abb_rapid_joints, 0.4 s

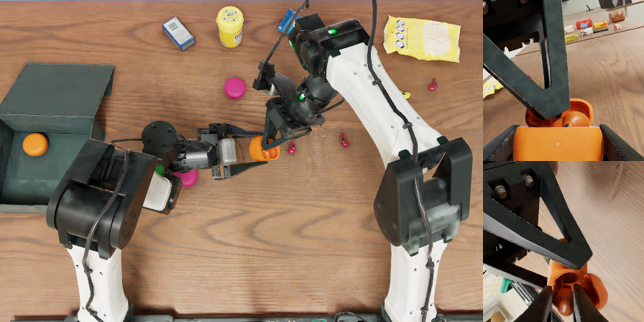R joints 20 123 109 -84 -35 -13, 331 -27 150, -31 50 -81, 40 -70 -59, 14. L joints -16 121 39 82 68 15, 325 -8 127, 10 -100 0, -96 -9 -25, 49. Camera 31 31 906, 33 -1 -94, -1 -100 1
T_ROB_R: MoveAbsJ [19.8,122.6,108.9,-84.4,-35.0,-13.0], vmax, fine, tool0;
T_ROB_R: g_MoveTo 13.7;
T_ROB_L: MoveAbsJ [-16.3,121.4,38.6,82.4,68.0,14.7], vmax, fine, tool0;
T_ROB_L: g_MoveTo 48.9;

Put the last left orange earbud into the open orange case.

T_ROB_R: MoveAbsJ [19.9,122.7,108.0,-83.3,-35.1,-13.2], vmax, fine, tool0;
T_ROB_R: g_MoveTo 9.0;
T_ROB_L: MoveAbsJ [-16.0,121.5,38.6,82.5,67.6,14.7], vmax, fine, tool0;
T_ROB_L: g_MoveTo 37.8;
